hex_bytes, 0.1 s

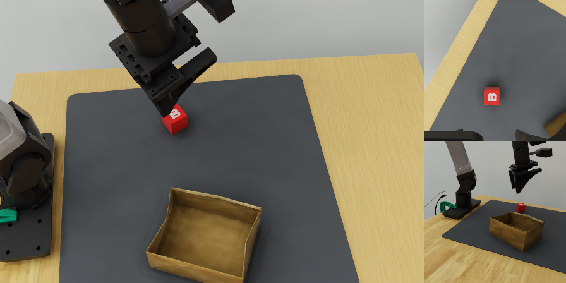R -87 581 477, 23 96 17, 56 1 -83, 72. Camera 683, 0 83 56, 100 0 0

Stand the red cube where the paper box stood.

8047FC80A7FF80A7FF07A
